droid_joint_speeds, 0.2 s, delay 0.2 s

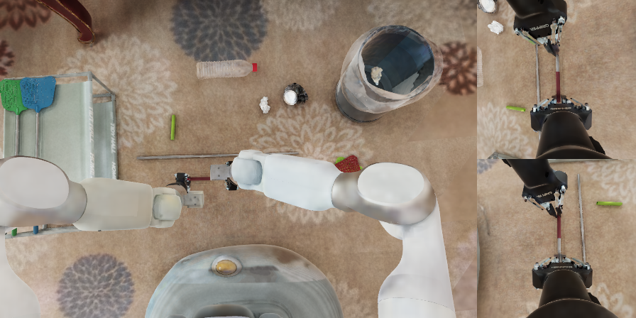R joints 3 74 -90 68 48 -26 -16, 390 -2 36, 1 25 -97, 100 -2 0, 7. L joints -17 -74 123 -86 -69 15 -21, 390 122 37, 30 -10 -95, -95 2 -30, 12. Camera 309 -32 1063, 14 -2 -99, -4 -100 1

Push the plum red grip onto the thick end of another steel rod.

[-0.01, 0.02, 0.01, -0.01, 0.00, -0.02, 0.00, 1.00, 0.06, 0.05, -0.13, 0.01, 0.09, 0.12, 0.02, 1.00]
